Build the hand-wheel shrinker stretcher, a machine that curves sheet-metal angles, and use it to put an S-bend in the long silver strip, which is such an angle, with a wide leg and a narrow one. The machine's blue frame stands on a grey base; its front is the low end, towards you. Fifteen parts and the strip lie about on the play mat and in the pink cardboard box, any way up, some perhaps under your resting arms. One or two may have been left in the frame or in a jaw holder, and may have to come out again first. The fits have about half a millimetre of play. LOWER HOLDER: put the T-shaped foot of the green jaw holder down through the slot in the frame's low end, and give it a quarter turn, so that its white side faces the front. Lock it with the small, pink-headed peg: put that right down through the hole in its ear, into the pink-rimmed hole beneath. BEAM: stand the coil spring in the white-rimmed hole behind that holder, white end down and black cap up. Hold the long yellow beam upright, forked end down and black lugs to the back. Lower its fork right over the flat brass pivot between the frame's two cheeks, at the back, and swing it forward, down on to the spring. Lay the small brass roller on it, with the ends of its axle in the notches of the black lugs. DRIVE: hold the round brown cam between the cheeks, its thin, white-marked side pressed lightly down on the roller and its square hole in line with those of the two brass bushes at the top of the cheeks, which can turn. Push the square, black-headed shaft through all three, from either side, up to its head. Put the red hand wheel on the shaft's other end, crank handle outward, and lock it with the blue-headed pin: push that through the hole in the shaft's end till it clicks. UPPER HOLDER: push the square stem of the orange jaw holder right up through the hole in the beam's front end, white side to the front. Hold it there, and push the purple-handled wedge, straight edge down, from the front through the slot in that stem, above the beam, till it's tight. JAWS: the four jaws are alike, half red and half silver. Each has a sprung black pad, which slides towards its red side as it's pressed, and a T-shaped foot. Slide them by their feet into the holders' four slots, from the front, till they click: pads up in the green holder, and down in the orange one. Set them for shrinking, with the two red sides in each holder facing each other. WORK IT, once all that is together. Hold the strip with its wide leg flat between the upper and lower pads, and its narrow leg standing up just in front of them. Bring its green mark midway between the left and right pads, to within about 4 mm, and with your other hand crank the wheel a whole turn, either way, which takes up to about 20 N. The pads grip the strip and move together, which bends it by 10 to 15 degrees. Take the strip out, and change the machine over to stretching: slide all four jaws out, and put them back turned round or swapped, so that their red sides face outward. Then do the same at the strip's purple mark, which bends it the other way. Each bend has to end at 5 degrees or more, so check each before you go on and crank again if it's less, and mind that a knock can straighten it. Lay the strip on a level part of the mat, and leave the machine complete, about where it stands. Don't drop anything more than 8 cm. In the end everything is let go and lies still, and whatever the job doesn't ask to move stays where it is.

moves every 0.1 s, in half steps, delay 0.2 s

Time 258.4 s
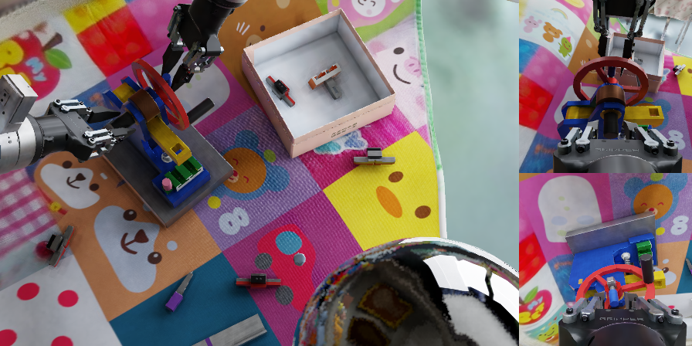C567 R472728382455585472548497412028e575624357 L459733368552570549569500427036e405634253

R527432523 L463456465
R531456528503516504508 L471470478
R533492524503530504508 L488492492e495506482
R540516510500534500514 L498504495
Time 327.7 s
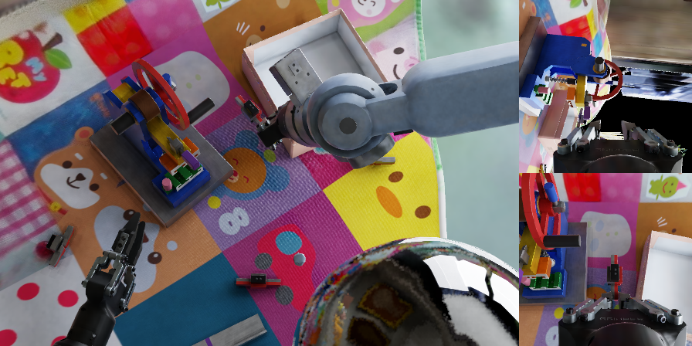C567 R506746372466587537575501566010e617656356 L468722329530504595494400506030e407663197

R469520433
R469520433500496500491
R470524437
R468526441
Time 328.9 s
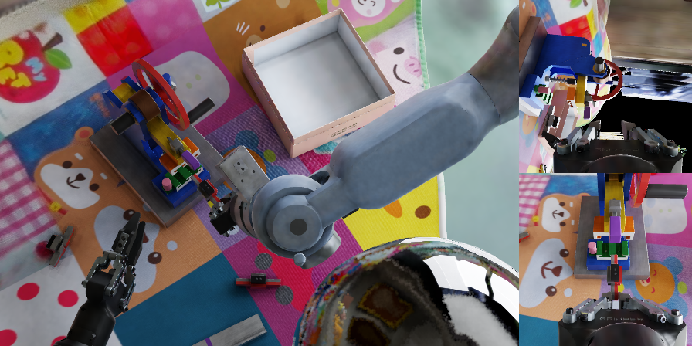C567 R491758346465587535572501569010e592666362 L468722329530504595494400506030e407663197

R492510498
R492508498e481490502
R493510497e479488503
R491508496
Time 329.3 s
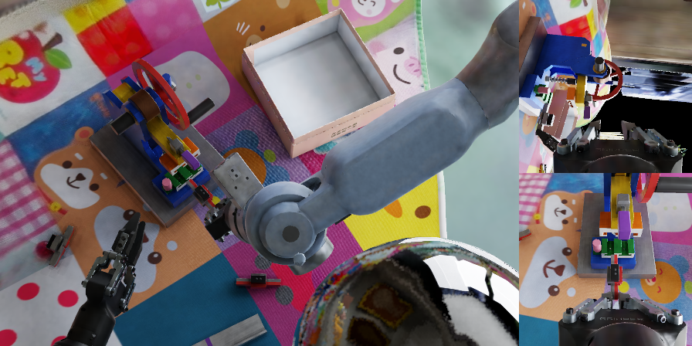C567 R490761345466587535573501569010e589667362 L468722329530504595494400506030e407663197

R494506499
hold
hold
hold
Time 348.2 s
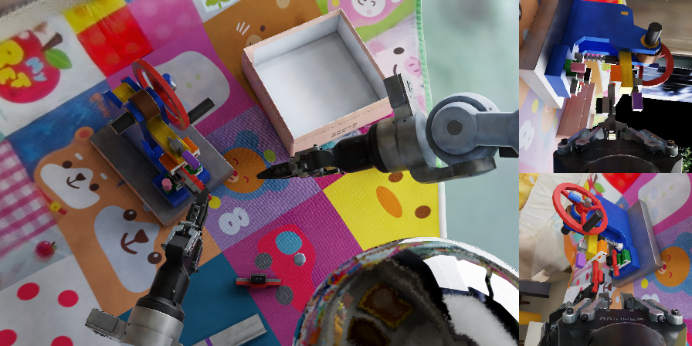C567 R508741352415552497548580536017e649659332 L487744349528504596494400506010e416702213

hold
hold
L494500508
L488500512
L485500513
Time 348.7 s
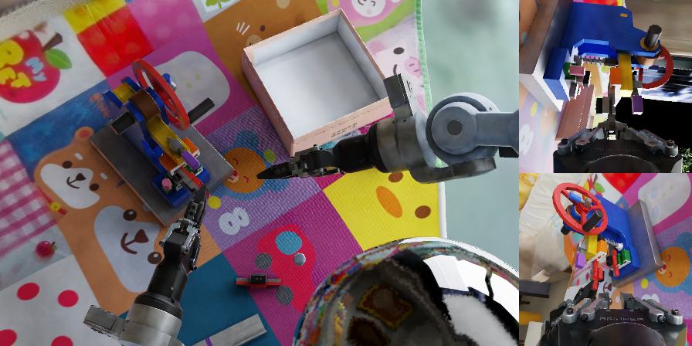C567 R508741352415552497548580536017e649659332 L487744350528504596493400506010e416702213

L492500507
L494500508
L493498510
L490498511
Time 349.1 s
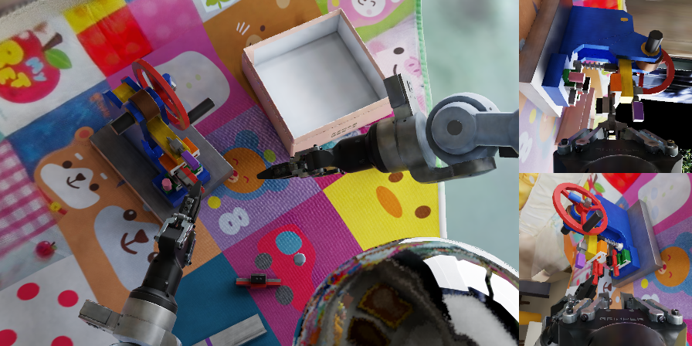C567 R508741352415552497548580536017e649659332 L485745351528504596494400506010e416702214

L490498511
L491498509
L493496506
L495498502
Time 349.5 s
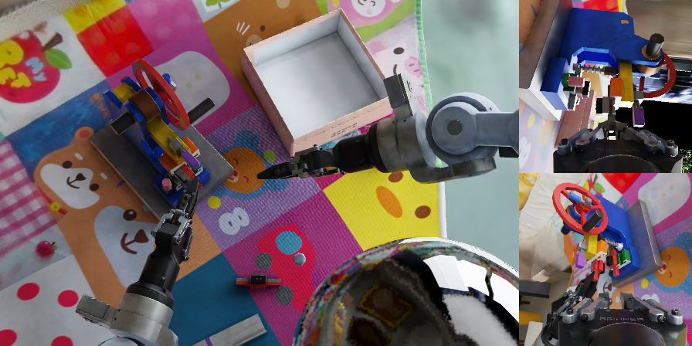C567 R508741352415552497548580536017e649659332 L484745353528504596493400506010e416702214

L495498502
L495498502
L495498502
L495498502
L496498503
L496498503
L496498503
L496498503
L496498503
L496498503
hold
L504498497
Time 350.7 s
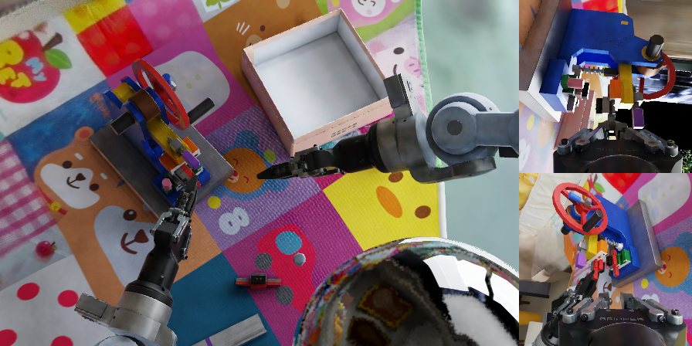C567 R508741352415552497548580536017e649659332 L483745354528504596494400506010e416702215

L498500504
L493500510
L491500509
L494502508
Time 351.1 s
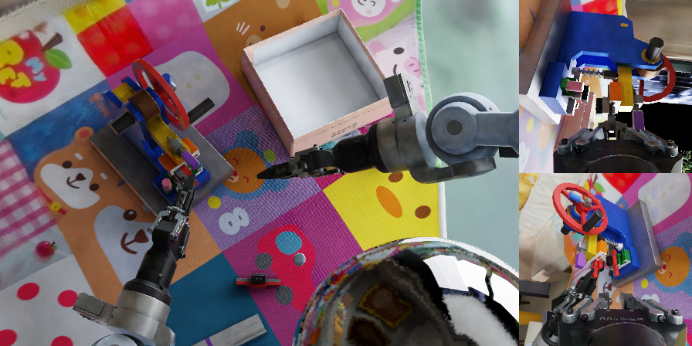C567 R508741352415552497548580536017e649659332 L482745354528504596494400506010e416702215

L494502508
L493502510
L495502506
L496502505
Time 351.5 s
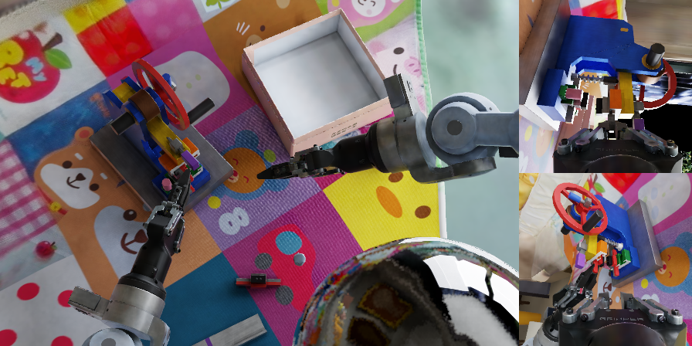C567 R508741352415552497548580536017e649659332 L480745356528504596494400506010e415702216

L496502505
L496500503
L496500503
L496500503
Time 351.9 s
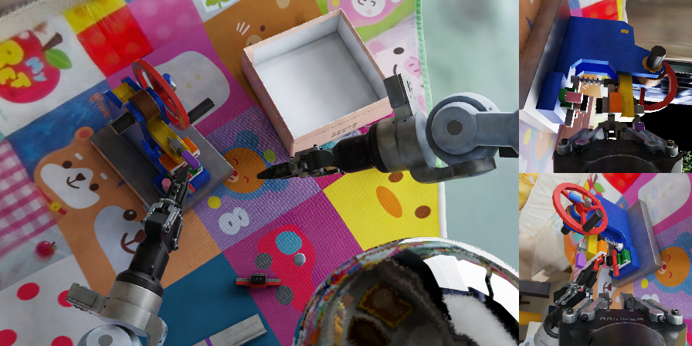C567 R508741352415552497548580536017e650659331 L480745357528504596494400506010e415703216

L496500503
L495500502
L495500502
L496500500
L497500501
hold
L495500502
L495500502
L496500500
L497500501
R522508506512490497500
R542516513524482496500 L498500499
R559520525529480496500 L498500499499498502514
R563522525529480494500 L498500499499498502507
R567524527527482495506 L501500498500500500505
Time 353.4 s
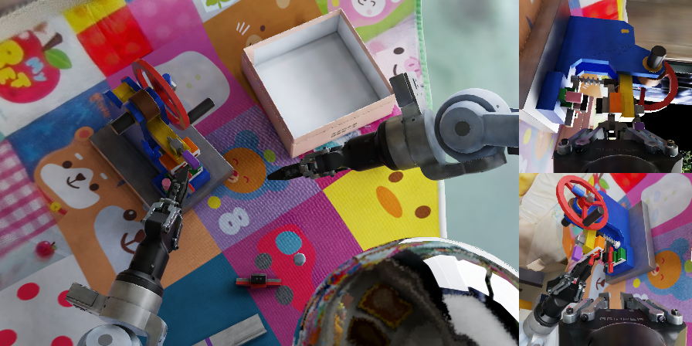C567 R515744353416555495544572553017e652658329 L480745357528504596494400506011e415703216

R566524524524482496506 L504504495
R552520522517488497505 L504504495
R552518522515488496500 L503504488
R559522521520486496500 L499504482
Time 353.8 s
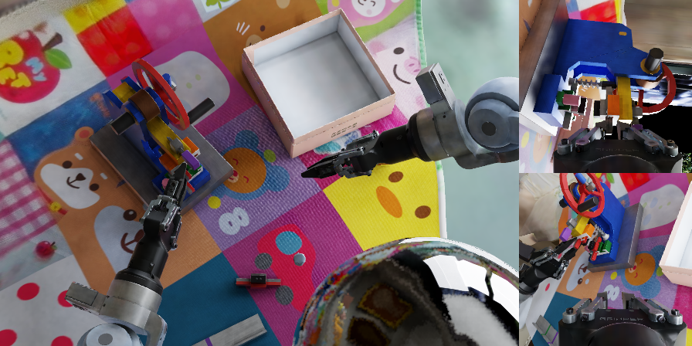C567 R527749357419558494539560570022e655657324 L479744357527504596494400505017e415702216

R561522526520488496500 L500504480
R560524523517488497505 L496504465
R562524524519486498505 L494504451
R564526523518488495500 L494504446
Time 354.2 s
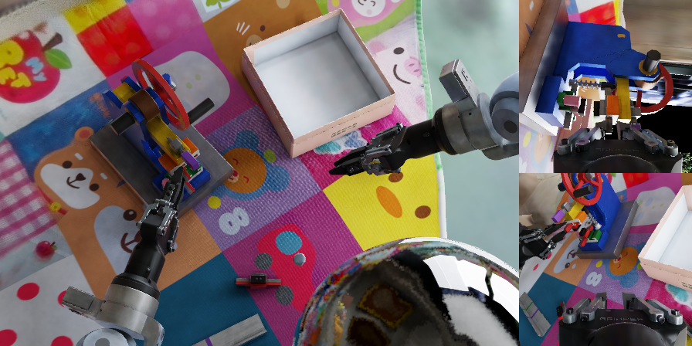C567 R538753361421561493531549581024e657656320 L478744354527503596494400505017e415700214

R564526523520486496500 L503508466
R564528523521484497500 L508510484
R561528522518488495500 L508508493
R559526521518486495500 L508508493
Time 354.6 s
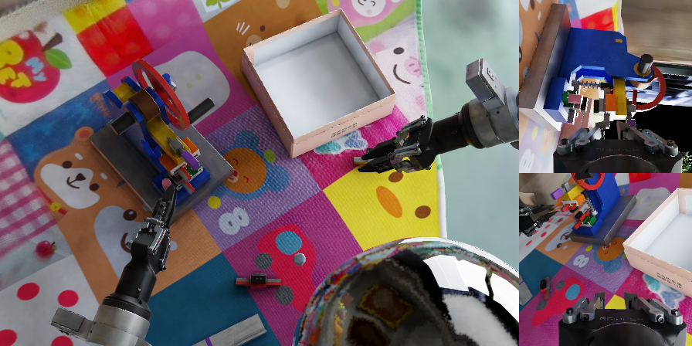C567 R550758366423564494522535591027e659655318 L476744349527503596494400505017e413696210

R559526521521484497500 L505506494
R551524519517488497500 L504506495
R543522511515488496500 L504506495
R536518512517488497500 L504506495
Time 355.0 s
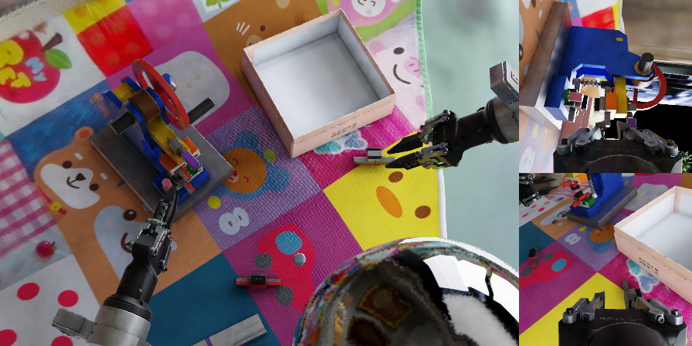C567 R561763370426567495513522597027e659655317 L476744348527503596494400505017e413697210

R533518511515490496500 L504506495
R527514508511492496500 L504506495
R519512507510492498500 L504504497
R515512505509492500500 L502502496
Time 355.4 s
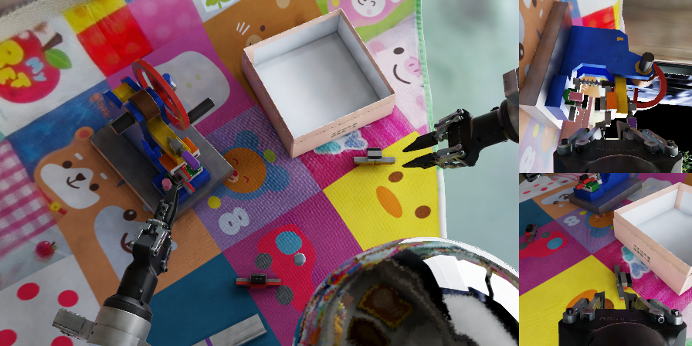C567 R567766372428569496505511599027e659655317 L476744348527503596494400505017e413696210

R513514501507494499500
R510512502507496499500
R507510503507496499500
R507510503507494499500
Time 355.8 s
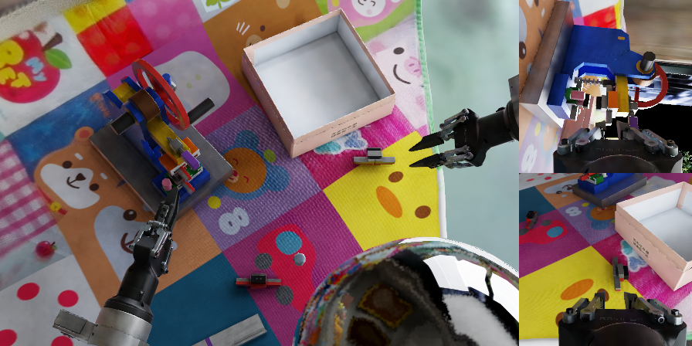C567 R569768373428570497501505600027e659655317 L477744348527504596494400506017e413696210

R507510503507494499500
R505508503
R504504502
hold
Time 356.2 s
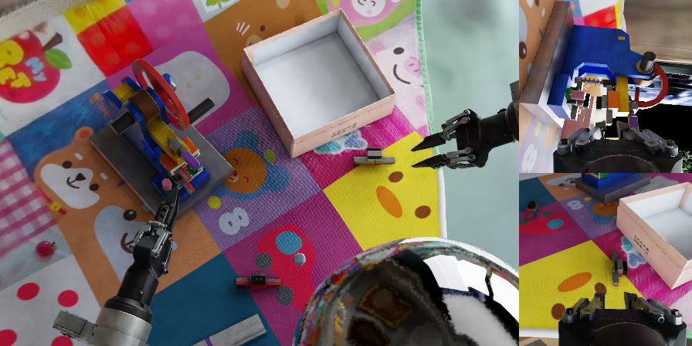C567 R571770373429571498497500600027e659655317 L477744348528504596494400506017e413696210

hold
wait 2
R482504501
R466508502498498499500
R471504500
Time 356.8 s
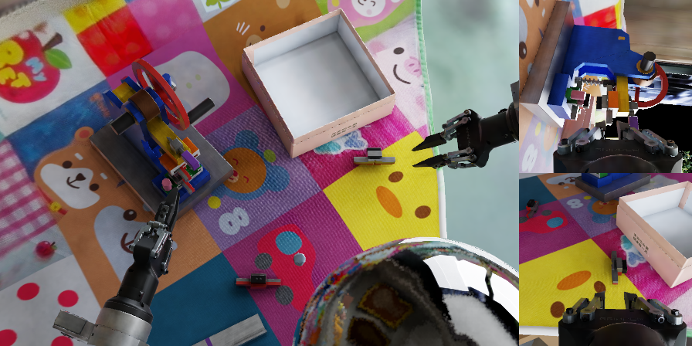C567 R571770374429571498497500600027e659656318 L477744348528504596494400506017e413696210

R476506500
R477510502
R474512499
R486508498
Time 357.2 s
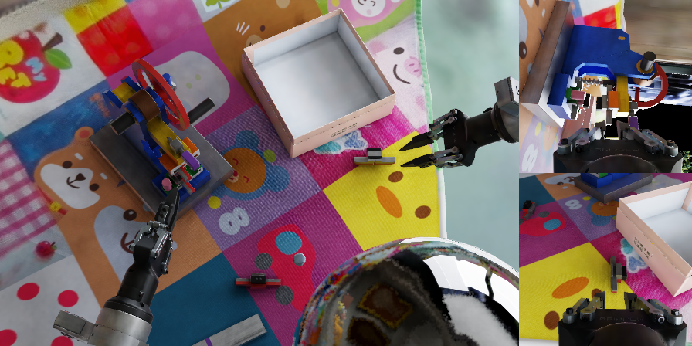C567 R565772374429571497496501600027e657657322 L477744348528504596494400506017e413696210

R490508498
R491508500
R489510499
R493508501
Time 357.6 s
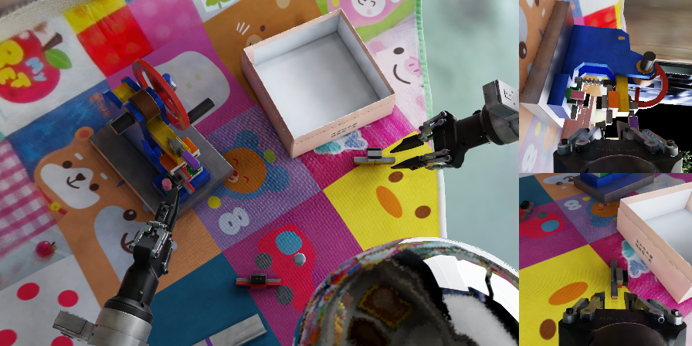C567 R562774374429571497496501600027e655658324 L477744348528504596494400506017e413696210

R494508499
R493508501
R494506499
R496502500
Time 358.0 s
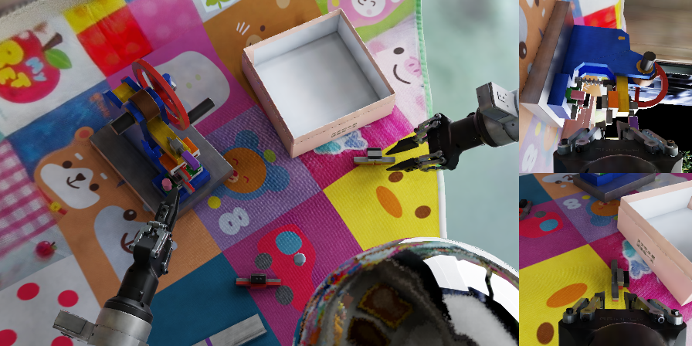C567 R560776374430571497496501600027e654658325 L477744348528504596494400506017e413696210

hold
hold
R499500502500500500473
R499500502500500500473
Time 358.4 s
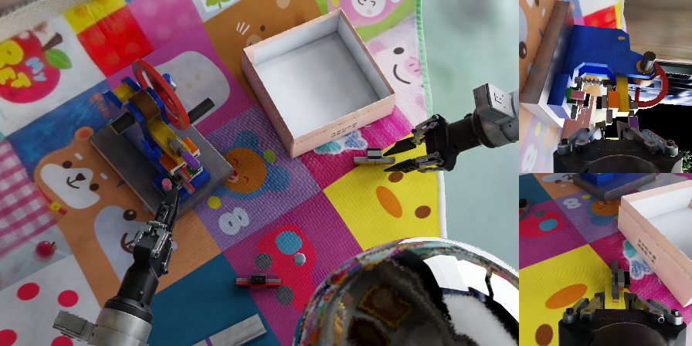C567 R560776374430571496496501600027e654659326 L477744348528504596494400506017e413696210

R500500500500500500483
R500500500500500500491
R500500500500500500491
R500500500500500500491
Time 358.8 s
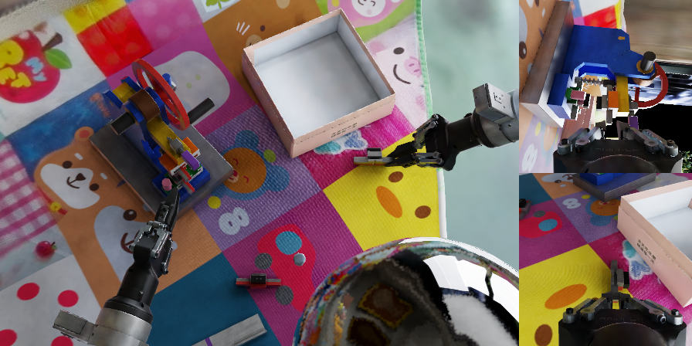C567 R560776374430571497496501600010e654658326 L477744348528504596494400506017e413696210

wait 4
R500494500
R500490500
R500476500
R498462499
R481456493489506506491
R465456486475512511491
R460464481470514512491
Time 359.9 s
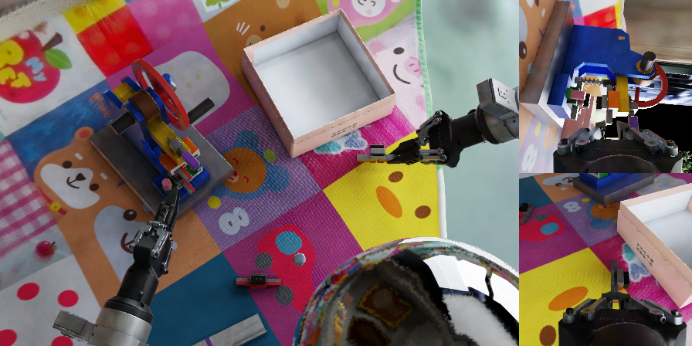C567 R560771373429570496499505600010e655658324 L477744348528504596494400506017e413696210

R461472484470514512491
R459476483470514512491
R456478480470514512491
R450478475468514512491
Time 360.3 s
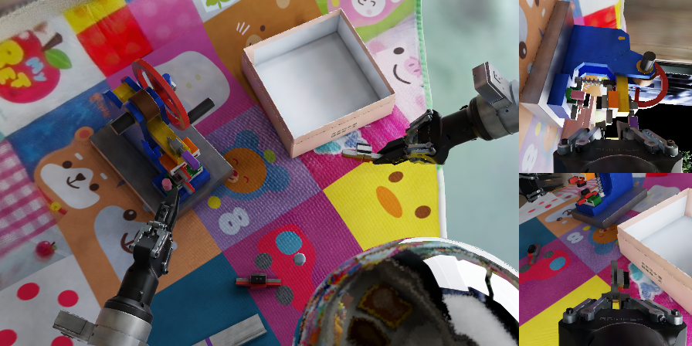C567 R552765370422562489508528596010e654658326 L477744348528504596494400506017e413696210

R446478473468514512491
R441474470467514513491
R440474468467514513491
R436474466467514513491
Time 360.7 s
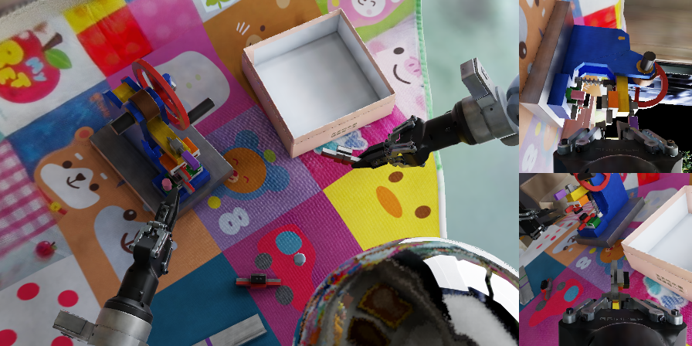C567 R543761366417553486515547587010e652659328 L477744348528504596494400506017e413696210

R434476467468514512491
R432476466470514512491e492524507
R432474466469514514491e490528507
R433476464467514513491
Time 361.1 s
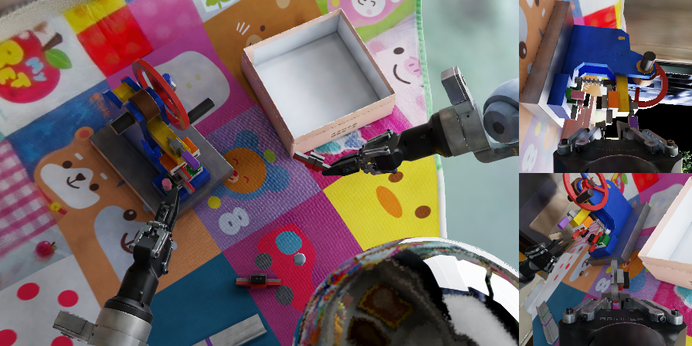C567 R529756360410541485520569569010e649663332 L477744347528504596494400506017e413696210

R434476467467514513491
R434476467467514513491
R436478468467514513491
R437478470469514514491
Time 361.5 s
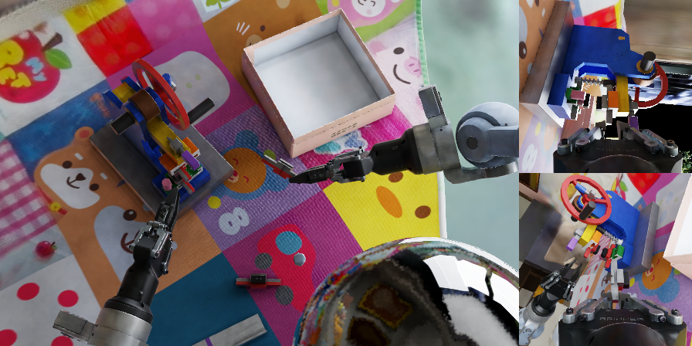C567 R516752354405529487520585548010e646668334 L477744348528504596494400506017e413696210

R439478474469514514491
R443480476467514513491
R446482479470514512491
R467488485483508508491e492526498
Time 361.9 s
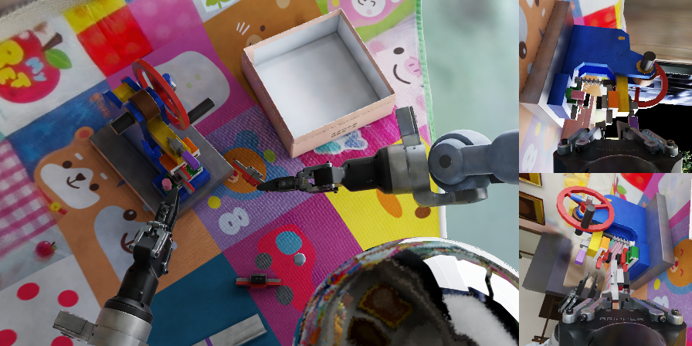C567 R504749349402518493515596525010e642673337 L477744347528504596494400506017e413696210

R472488489483506508491e495526497
R469486495478510510491
R471488491480508510491
R477490493486506507491
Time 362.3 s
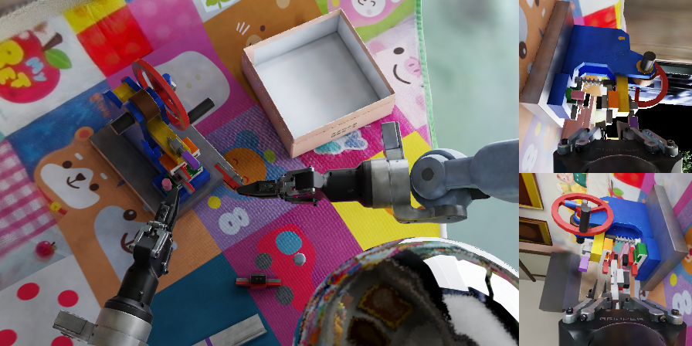C567 R497748348401512498511599509010e639678338 L477744347528504596494400506017e413696210

R479490501489506506491
R481490502491504505491
R483490499493502506491
R486490502494504504491
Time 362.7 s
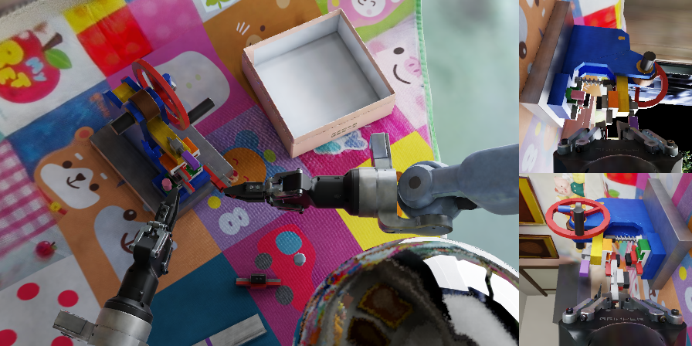C567 R493747347400508501508600499010e637681339 L477744347528504596494400506017e413696210

R486492502494504504491
R486492502494504504491
R487492500496502505491
R493492501
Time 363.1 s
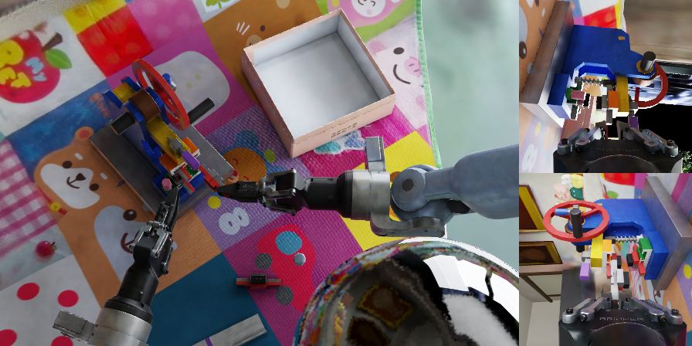C567 R491747347400507504506600494010e636683339 L477744347528504596494400506017e413696210

R496492503
R498492504
R498494504
R499494502
R499492502
R499492502
R499492502
R499492502
R499492502
R499492502
R499494502
hold
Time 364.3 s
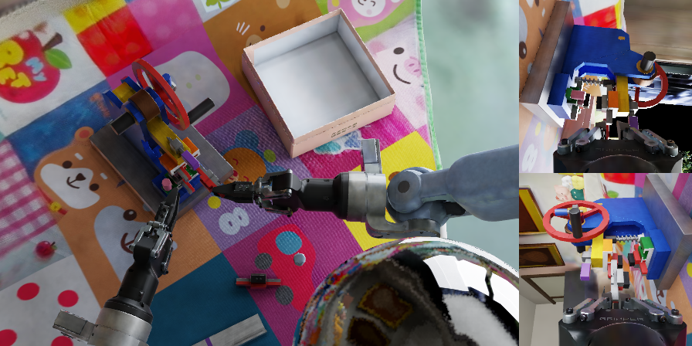C567 R490746347400506504505600494010e635684339 L477744347528504596494400506017e413696210

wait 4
R499498502
R499498502
R496498503
R496500503
R493500506
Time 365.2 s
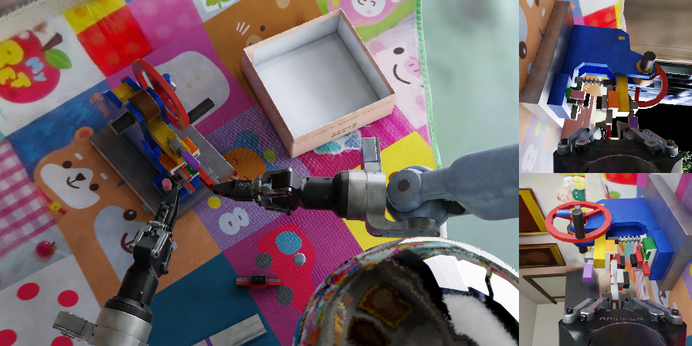C567 R490745348400505504505600494010e635684339 L477744347528504596494400506017e413696210

R491502509
R490504511
R493506510
R494506508
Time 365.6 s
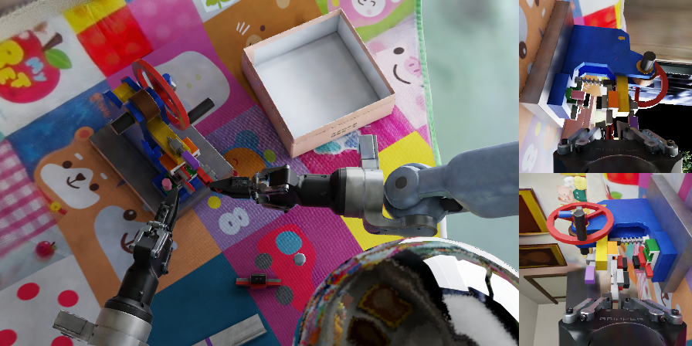C567 R488745349400505504504600493010e634684340 L477744347528504596494400506017e413696210

R496504509
R497502507
R497502507
R497502507
